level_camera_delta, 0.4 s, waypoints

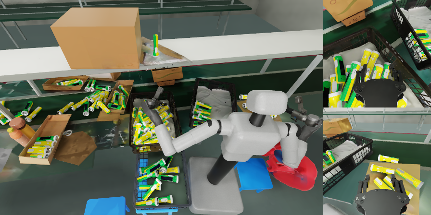R 976 956 898, -34 31 89, 93 0 36, 58. L 13 966 929, 36 60 72, 89 1 -45, 63. Camera 1195, 1 74 67, 100 -1 0

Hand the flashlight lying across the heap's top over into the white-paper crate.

R365508543473476495499 L417527449490445504499
